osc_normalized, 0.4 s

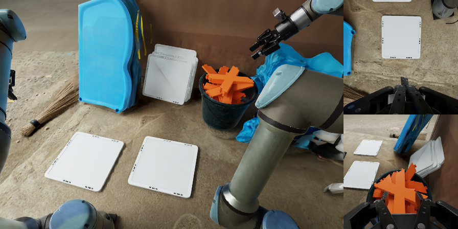R 645 -314 428, 5 64 -77, 100 -7 0, 60. L 349 624 389, 0 0 -100, -98 19 0, 0. Camera -126 4 853, 67 4 -74, 6 -100 0

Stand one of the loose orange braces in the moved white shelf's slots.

[-0.024, 0.083, -0.575, -0.001, 0.004, -0.023, -0.36, 0.000, 0.000, 0.000, 0.000, 0.000, 0.000, 1.00]
